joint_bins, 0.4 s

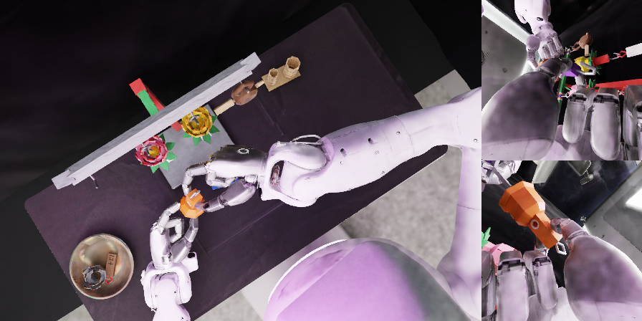R joints 110 -38 -19 114 -31 -31 -10, 413 110 365, -8 93 -36, -99 -4 13, 19, tips -48 -80 194, -46 -108 195, -27 -77 97, -7 -80 91, 11 -88 81. L joints 6 -48 66 101 -54 2 30, 397 150 240, 10 -98 19, 99 7 -14, 12, tips -45 84 190, -45 105 190, -27 77 97, -6 80 92, 12 87 83. Camera 379 24 1045, 6 -5 -100, -58 -81 0

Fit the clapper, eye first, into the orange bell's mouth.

126 130 127 127 127 126 129 0 128 128 128 128 128 128 128 128 128 128 128 128 128 128 128 128 128 128 128 128 128 128 0 128 128 128 128 128 128 128 128 128 128 128 128 128 128 128
